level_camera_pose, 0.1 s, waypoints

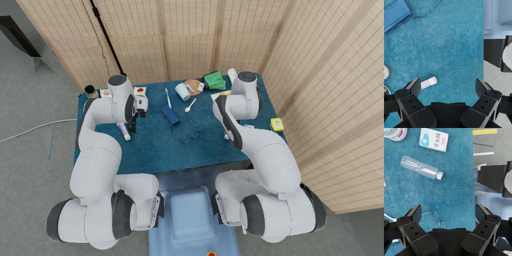R 212 911 534, 0 100 1, 7 1 -100, 85. L -279 920 510, -2 100 -2, 4 -2 -100, 85. Camera 1231, 1 88 47, 100 -1 0
R553728383500600501507501400085 L430730377498600498504498400085

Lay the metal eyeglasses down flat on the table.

R551730384500600501507501400079
